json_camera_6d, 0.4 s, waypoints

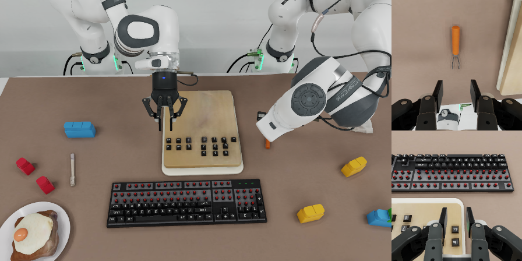R -91 -11 901, 1 99 11, -100 1 -4, 30. L 255 -26 958, 6 11 99, -99 -14 7, 40. Camera 876, 2 -59 -81
{"right": {"position": [-0.091, -0.011, 0.901], "rotation": [0.038, 0.111, -0.993, -0.999, 0.012, -0.037], "gripper": 0.030}, "left": {"position": [0.255, -0.026, 0.958], "rotation": [-0.142, 0.985, -0.098, -0.988, -0.135, 0.071], "gripper": 0.040}}

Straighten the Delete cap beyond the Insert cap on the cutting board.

{"right": {"position": [-0.090, -0.009, 0.902], "rotation": [0.033, 0.119, -0.992, -0.999, 0.016, -0.032], "gripper": 0.030}, "left": {"position": [0.255, -0.026, 0.958], "rotation": [-0.144, 0.985, -0.097, -0.988, -0.137, 0.068], "gripper": 0.040}}
